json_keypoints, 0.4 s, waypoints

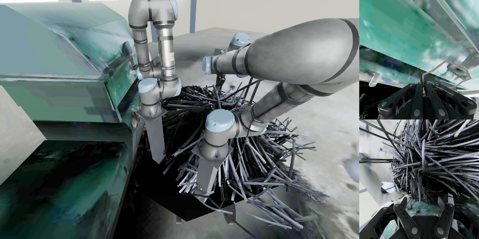R 343 -40 424, 29 40 -87, -75 -48 -47, 88. L 168 592 318, -30 73 -61, 60 64 48, 4. Camera -483 -446 846, 57 51 -65, 66 -75 0
{"right": {"points": [307.7, -87.9, 528.4, 383.0, -14.8, 449.1, 302.8, -66.0, 398.8]}, "left": {"points": [203.7, 504.1, 392.0, 175.5, 599.7, 324.1, 160.9, 584.0, 312.3]}}

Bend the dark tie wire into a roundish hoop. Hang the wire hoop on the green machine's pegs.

{"right": {"points": [307.7, -87.9, 528.2, 382.9, -14.7, 449.0, 302.8, -65.9, 398.6]}, "left": {"points": [185.1, 525.8, 374.3, 155.7, 619.9, 305.0, 143.8, 607.0, 295.5]}}
